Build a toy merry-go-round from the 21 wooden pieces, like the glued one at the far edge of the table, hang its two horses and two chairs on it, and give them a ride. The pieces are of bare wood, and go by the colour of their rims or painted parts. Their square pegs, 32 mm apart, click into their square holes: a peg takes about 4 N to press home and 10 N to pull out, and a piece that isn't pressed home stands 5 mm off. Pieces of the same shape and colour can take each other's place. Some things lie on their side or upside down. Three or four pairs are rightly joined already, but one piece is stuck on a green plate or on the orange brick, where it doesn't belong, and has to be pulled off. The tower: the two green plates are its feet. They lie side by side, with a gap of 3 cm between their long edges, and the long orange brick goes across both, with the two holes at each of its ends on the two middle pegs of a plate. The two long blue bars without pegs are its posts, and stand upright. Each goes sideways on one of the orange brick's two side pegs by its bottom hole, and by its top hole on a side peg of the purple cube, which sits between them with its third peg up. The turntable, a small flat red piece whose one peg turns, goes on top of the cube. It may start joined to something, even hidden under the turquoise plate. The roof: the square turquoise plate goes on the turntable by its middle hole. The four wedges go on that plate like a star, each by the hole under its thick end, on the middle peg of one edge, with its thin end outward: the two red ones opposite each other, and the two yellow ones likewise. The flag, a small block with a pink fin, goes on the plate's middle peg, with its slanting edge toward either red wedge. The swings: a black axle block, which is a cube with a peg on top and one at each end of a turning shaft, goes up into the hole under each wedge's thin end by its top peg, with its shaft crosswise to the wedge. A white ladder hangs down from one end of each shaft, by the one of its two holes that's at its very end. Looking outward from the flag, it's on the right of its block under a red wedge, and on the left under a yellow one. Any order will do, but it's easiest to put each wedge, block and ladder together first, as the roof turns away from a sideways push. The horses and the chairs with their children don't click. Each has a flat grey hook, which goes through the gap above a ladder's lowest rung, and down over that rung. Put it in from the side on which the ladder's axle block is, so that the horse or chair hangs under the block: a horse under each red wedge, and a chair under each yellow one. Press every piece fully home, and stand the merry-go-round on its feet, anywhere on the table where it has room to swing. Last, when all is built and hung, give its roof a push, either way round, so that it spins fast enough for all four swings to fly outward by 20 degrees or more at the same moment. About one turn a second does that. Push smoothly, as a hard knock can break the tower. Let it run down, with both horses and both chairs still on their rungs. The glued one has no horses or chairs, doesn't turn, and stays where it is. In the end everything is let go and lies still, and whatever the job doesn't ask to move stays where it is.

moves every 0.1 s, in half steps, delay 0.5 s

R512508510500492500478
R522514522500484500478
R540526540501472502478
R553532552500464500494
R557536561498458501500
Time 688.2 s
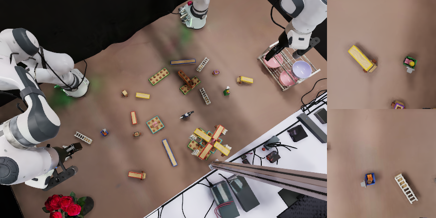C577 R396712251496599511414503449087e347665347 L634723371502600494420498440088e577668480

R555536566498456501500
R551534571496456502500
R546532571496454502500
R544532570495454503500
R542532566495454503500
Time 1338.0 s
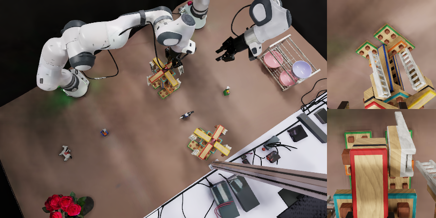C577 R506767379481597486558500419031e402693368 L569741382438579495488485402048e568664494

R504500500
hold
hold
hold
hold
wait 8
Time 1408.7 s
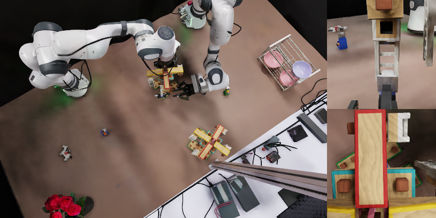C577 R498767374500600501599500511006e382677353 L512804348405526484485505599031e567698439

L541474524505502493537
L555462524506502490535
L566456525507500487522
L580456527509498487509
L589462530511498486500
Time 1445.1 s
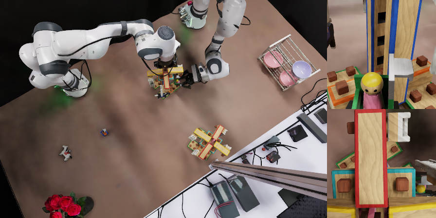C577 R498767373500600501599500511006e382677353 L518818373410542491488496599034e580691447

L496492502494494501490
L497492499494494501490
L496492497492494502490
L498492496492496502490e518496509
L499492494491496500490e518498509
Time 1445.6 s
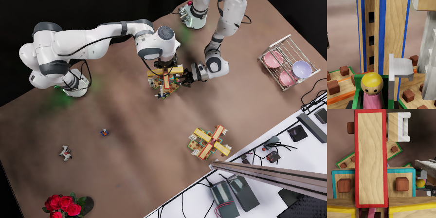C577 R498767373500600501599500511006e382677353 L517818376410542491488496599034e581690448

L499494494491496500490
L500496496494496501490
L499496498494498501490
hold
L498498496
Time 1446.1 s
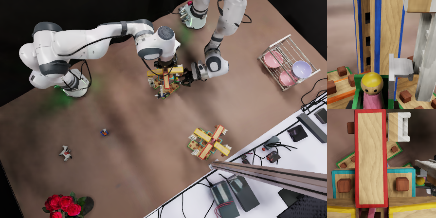C577 R498767373500600501599500511006e382677353 L517818376410542490488496599034e581690449

L498500496
hold
hold
hold
hold
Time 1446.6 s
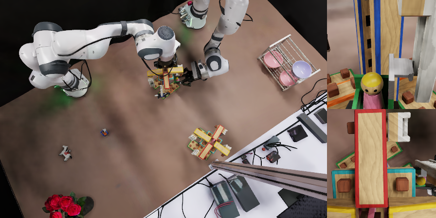C577 R498767373500600501599500511006e382677353 L517818376410541488487499599034e583690449

hold
L502500499502500499490
L503500501
hold
L503500501
L503500501
L503500501
hold
L503500501
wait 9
L500500504
L503500505502502499490
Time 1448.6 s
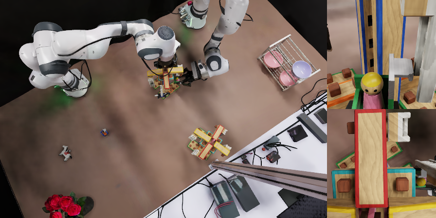C577 R498767373500600501599500511006e382677353 L517818376410541487486499599034e583690450

L502500508
L500500509
L500500509
L499500512
L499500512
L498500514
L498500514
L500500513e510498506
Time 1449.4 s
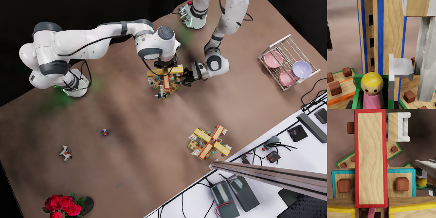C577 R498767373500600501599500511006e382677353 L518817376410542487486499599034e583689450

L499498512e513498507
L499498512
L498498510
L498498510
L497498508
L497498508
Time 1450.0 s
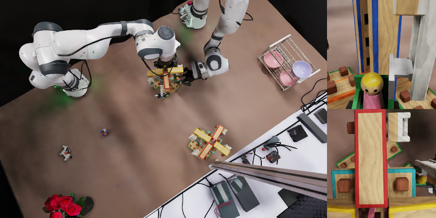C577 R498767373500600501599500511006e382677353 L518818377410542488486498599034e583689450

L498498505
L498498505
L500498504
hold
hold
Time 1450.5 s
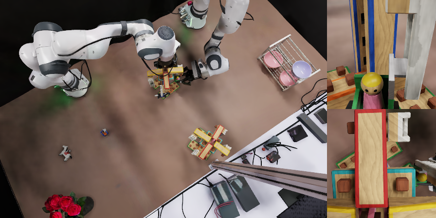C577 R498767373500600501599500511006e382677353 L518818378410542488486498599034e584689450

hold
hold
hold
hold
L499500503
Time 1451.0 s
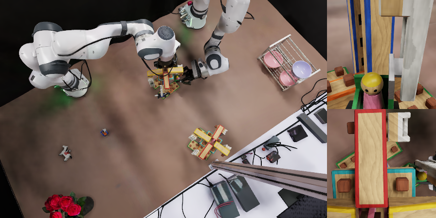C577 R498767373500600501599500511006e382677353 L518817379410542488486498599034e584689451

L500500504
L499500507
L499500507
L499500507
L501498506
L500498504
L500498504
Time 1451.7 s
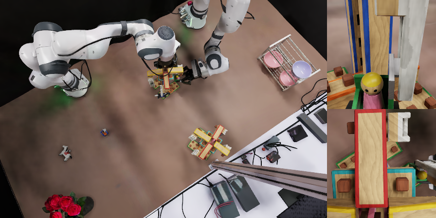C577 R498767373500600501599500511006e382677353 L518817379410542489487498599034e585689451

L500500504e513502504
Le515502504
L499504503
L499506503
L498512501
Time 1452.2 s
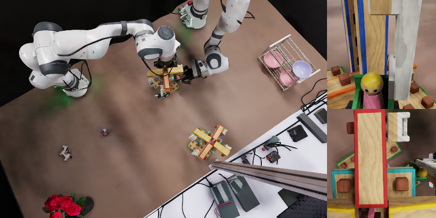C577 R498767373500600501599500511006e382677353 L518818380410542489487498599034e585688452

L496514500
L495516498
L495518498
L495518498
L495518498e517518489
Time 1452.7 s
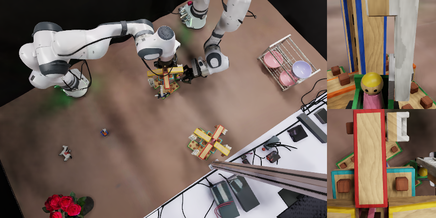C577 R498767373500600501599500511006e382677353 L518817381410542488486499599034e586688452

L495516498e517518489
L495516498
L495514498
L498512496
L498506492
L499502494
L500502496
hold
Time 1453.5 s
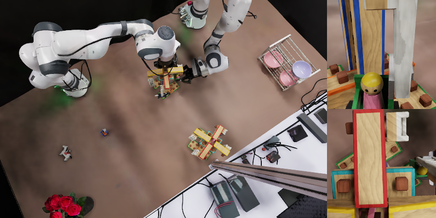C577 R498767374500600501599500511006e382677353 L518818381410543488486499599034e587689452

hold
hold
R500500500500500500517 L501500502501500497517
R500500500500500500517 L501500502501500497517
R500500500500500500517 L501500502499500498517
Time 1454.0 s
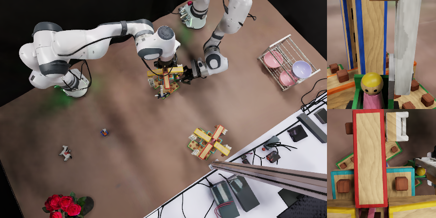C577 R498767374500600501599500511006e382677353 L517819381410541488486498599034e588690451

R501498502500500500507 L500498500500500500510
R502496504 L498496501
R502496504 L498496501
R502496504 L498496501
R502496504 L498496501
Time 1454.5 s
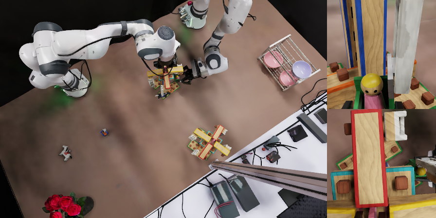C577 R498767373500600500599500510019e382677353 L517820381410542488487499599046e588690451

R502496504
R502496504
R501496502
R503496501
R502496499
R503478496
R501458497
R499440498
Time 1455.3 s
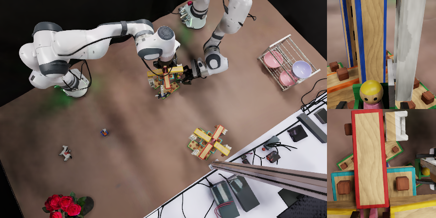C577 R498767374500600500599500511023e382677353 L517820381410542489487499599051e588690451

R495426498
R487428496500506504500
R478434491499512507500
R464446478496520511500 Le511502504
R453458465496528513500 Le513502504
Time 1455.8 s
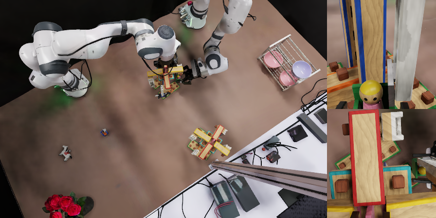C577 R499765373501600500599499510023e382677353 L517820381410542489487499599051e588690451

R441470449495534516540
R432478436495538516540 L506502499
R425486426495540516540 L509506500
R420490424495540516532 L504506500
R415496424493540517518 L503506501
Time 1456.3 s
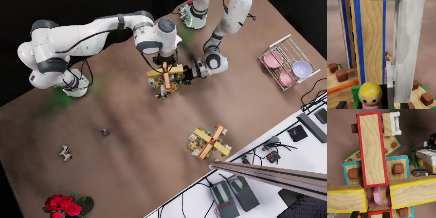C577 R497754372498600499600502504023e380675354 L517819381410542489487499599051e588690451

R411500426493542517506 L498504501e516508501
R410502427491542518500 L497504499e518510500
R408504428493542517500 L497504499
R409504429493542517500 L499504498
R409502429493542517500 L499504498
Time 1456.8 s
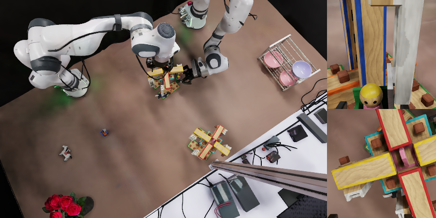C577 R487750361488599498598511481065e376673354 L518819381410542488486499599051e590690452

R409502429493542517500 L498504496
R410500431492542515500 L498500496
R411502433492542515500 L499498494
R411502433493542517500 L501498493e517506503
R409502434493542517500 L502498495e520508504
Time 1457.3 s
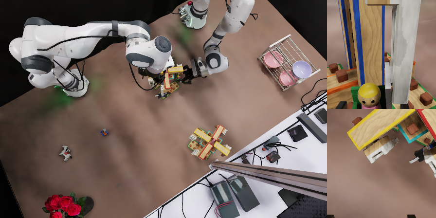C577 R474750347477597498588520457068e372671354 L517819381410542488487499599051e592691452

R411502435493542517500 L502498495
R412504436495542516500
R412504436495542516500
R413508438495542516500 L496502502
R414512440493542517500 L496502502
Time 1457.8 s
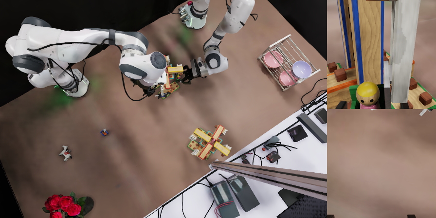C577 R462750335468595500574525437068e368669353 L517820381410542489487499599051e592691452

R417520441493542517500 Le513504503
R418526443493542517500 Le515506504
R420534442493540517500
R420542444493540517500
R424550446493540517500 L502500504
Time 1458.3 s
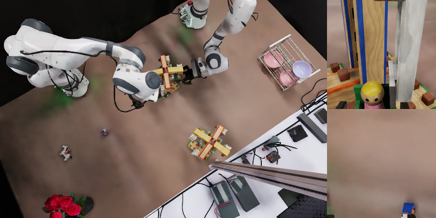C577 R447750320457590505550529418068e365669351 L517819381410542488486498599051e595693452

R428556446493542517500
R434564448493542517500 L497500504
R442572446493540517500 Le516506505
R446580446493540517500 Le519506506
R450584445493540517500
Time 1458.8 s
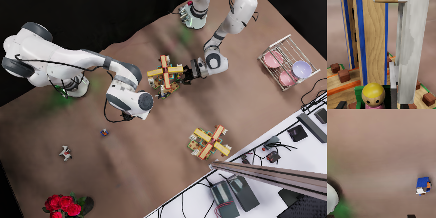C577 R434755309451586513525529408068e364669348 L517819380410542488487499599051e596693453

R451588446493540517500 L502500504
R454588447493540517500 L503502505
R454590449493538517500 L500502504
R455592451491538518500
R456592453492538520500 Le513506504
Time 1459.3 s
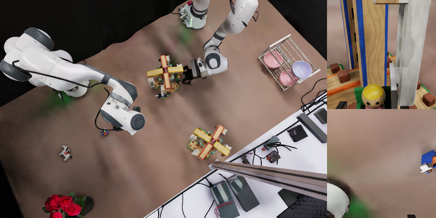C577 R422764300447582523498526403068e364670343 L517819380410542489487499599051e598694453

R457594454492540520500 Le516508505
R458596456494540519500
R461596457493540517500
R465596457493540517500
R469592460495538516500
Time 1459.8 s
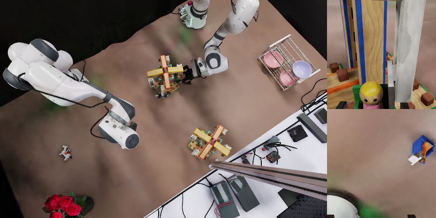C577 R414778291446578533471520406068e367674335 L517820381410542488487498599051e599695453

R483570470496530511500
R489564474497526508500 Le515508504
R494558479497526508500 Le518510504
R493554481497524508500
R494546483498520505500
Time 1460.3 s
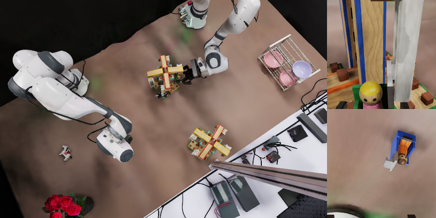C577 R405793284447573542447510416068e369680326 L518820381410542488487499599051e601696454

R495544485500518504500e500530464
R496540487500516504500e499528467
R498536487499514503500
R499536489499514503500 Le513506504
R503532492501510502500 Le516508505
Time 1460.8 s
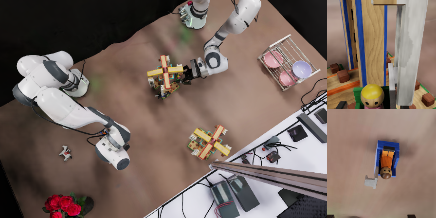C577 R401803280449571548435504424068e371685320 L517819380410542488487499599051e603696455

R502532495501510502500
R502532495501510502500
R502530495501510502500
R503526496502510499500
R504522496502508499500
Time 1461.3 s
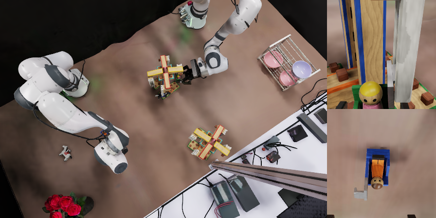C577 R399807278451571551429501429068e371688317 L517820381410542489487499599051e604697455

R504520496502506499500
R505518497
R505518497
R504516498
R502512499
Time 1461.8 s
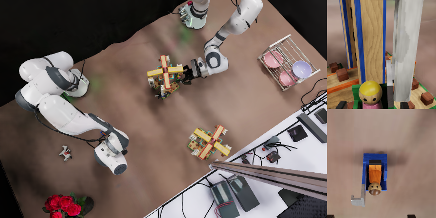C577 R399809278451570552427500432068e371690315 L517820381410542488487499599051e606698455

R503506501
hold
R503496501
R501494502
R499496503
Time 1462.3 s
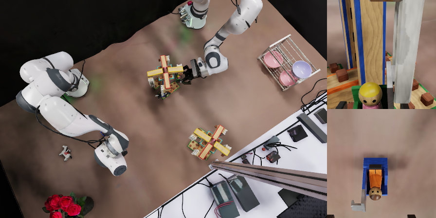C577 R399811277452570553426500433068e372691314 L517820381410542488487499599051e606698455

R496496502
R496496502
R496496502
R496496502
R496496502
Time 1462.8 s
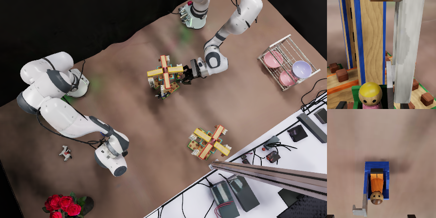C577 R400812277453570554425501434068e372692313 L517820381410542488487499599051e606698455

R496496502
R496496502
R496496502
R496496502
R496496502
R496496502
R496496502
R496496502
R495508503
R495520503
R491540504500502500500
R491558504
R489570505
R487578506498504501500
R484580513
R483576515
R487560509
R487552509
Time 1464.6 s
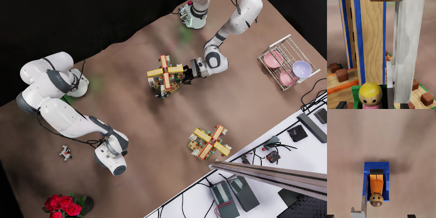C577 R398814278453570554425501434068e371692313 L517820381410542488487499599051e606698455

R488544508
R488542508
R491538504
R490536503
R491534500
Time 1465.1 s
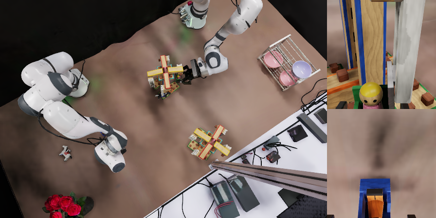C577 R395823282454569555424500435068e372694311 L517820381410542488487499599051e606698455

R489534501
R491534500
R491532500
R493530499
R495528498
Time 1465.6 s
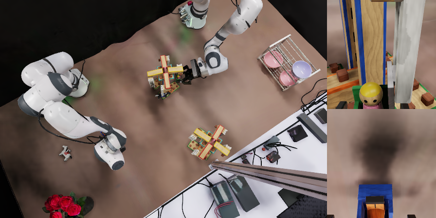C577 R393827284454569555424500436068e372694311 L517820381410542488487499599051e606698455

R496526496
R496524493
R498522492
R497522490
R496520493
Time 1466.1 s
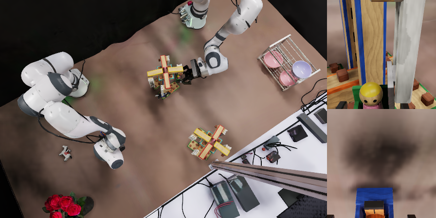C577 R392829286454569555423501436068e371694311 L517820381410542488487499599051e606698455

R497516495
R498512496
R500506496
R499500494
R501498493
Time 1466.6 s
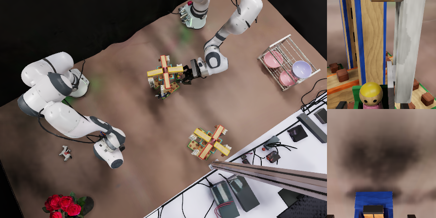C577 R392830286455570555423501436068e371694311 L517820381410542488487499599051e606698455

R501496493
R502496495
R501496497
hold
hold
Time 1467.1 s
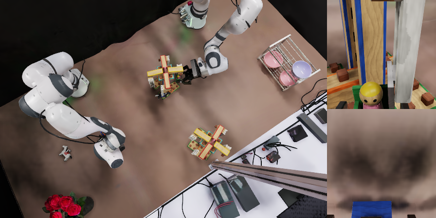C577 R391833286454570555423500436068e372695310 L517820381410542488487499599051e606698455

hold
hold
R498498501502502499460
R499498503502502499460
R499498503502502499460
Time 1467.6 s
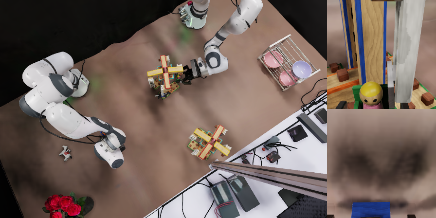C577 R392832285454570554424500435068e372695310 L517820381410542488487499599051e606698455

R501498502502502499460
R501498502502500499465
R503498501502500499465
R503500501502500499465
hold
hold
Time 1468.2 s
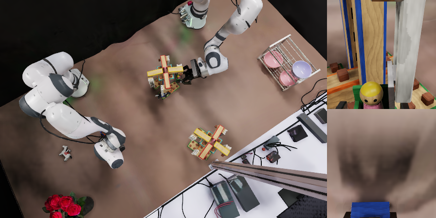C577 R391832285454570554424500435035e372695310 L517820381410542488487499599051e606698455

hold
hold
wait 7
R501480502
R501460502
R504444500495504498490
